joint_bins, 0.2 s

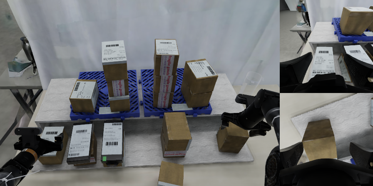R joints -33 87 -67 5 63 -3, 309 -383 181, 21 1 -98, 28 96 7, 99. L joints 24 70 -18 59 -26 -42, 306 345 161, 87 -2 -50, -3 -100 0, 98. Camera -131 0 828, 71 -1 -71, -2 -100 0

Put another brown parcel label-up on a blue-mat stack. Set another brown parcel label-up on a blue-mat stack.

127 133 125 128 125 120 255 132 128 130 132 131 125 255
